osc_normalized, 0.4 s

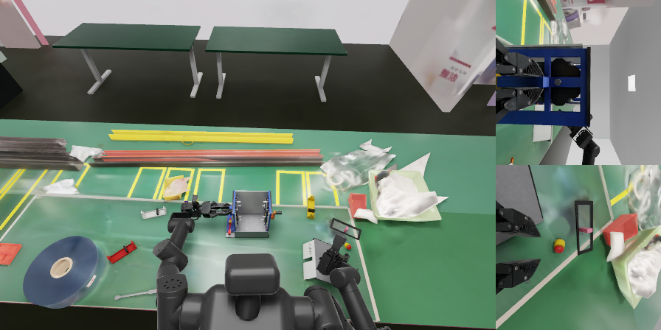R 339 -486 104, 44 -57 -69, -62 -75 23, 37. L 523 113 192, 4 -100 5, -100 -4 0, 18. Camera -105 0 1324, 64 2 -77, 4 -100 1

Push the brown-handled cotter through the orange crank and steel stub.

[-0.208, -0.141, -0.085, 0.315, 0.127, -0.298, 0.31, -0.002, -0.007, 0.000, 0.000, 0.000, 0.000, 0.94]
